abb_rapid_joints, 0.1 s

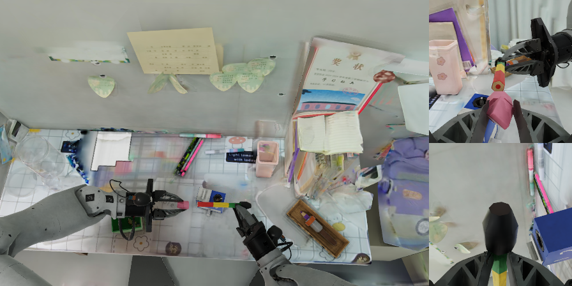R joints -64 -29 -5 -110 157 -20 49, 351 -74 133, 84 55 -4, -18 21 -96, 14. L joints 7 -29 44 -95 -65 -38 -35, 341 80 161, 9 -96 -27, -100 -9 -2, 25. Camera 66 -32 1227, 41 2 -91, 4 -100 -1
T_ROB_R: MoveAbsJ [-64.2,-28.8,-4.8,-109.7,156.7,-19.8,48.9], vmax, fine, tool0;
T_ROB_R: g_MoveTo 13.8;
T_ROB_L: MoveAbsJ [6.7,-29.4,43.5,-94.6,-65.2,-38.0,-34.7], vmax, fine, tool0;
T_ROB_L: g_MoveTo 24.9;

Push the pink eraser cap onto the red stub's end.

T_ROB_R: MoveAbsJ [-64.2,-28.8,-4.7,-109.8,156.7,-19.8,48.8], vmax, fine, tool0;
T_ROB_R: g_MoveTo 0.0;
T_ROB_L: MoveAbsJ [7.0,-29.7,43.3,-94.2,-65.6,-38.3,-35.0], vmax, fine, tool0;
T_ROB_L: g_MoveTo 7.4;
